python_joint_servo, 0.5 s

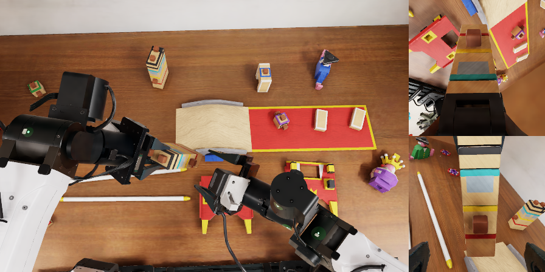R joints 45 56 22 19 -11 -30, 217 18 216, 52 81 -26, 82 -39 43, 76. L joints -12 74 76 -73 36 -74, 237 105 261, 12 -63 -77, 81 -38 44, 31. Camera 66 30 793, 36 -1 -93, -3 -100 0
right.servo_j([0.788, 0.971, 0.385, 0.325, -0.201, -0.524])
right.gripper.move(0.076)
left.servo_j([-0.206, 1.290, 1.318, -1.279, 0.628, -1.288])
left.gripper.move(0.031)

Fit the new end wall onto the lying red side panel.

right.servo_j([0.788, 0.966, 0.382, 0.325, -0.206, -0.526])
right.gripper.move(0.075)
left.servo_j([-0.210, 1.291, 1.303, -1.272, 0.619, -1.287])
left.gripper.move(0.000)
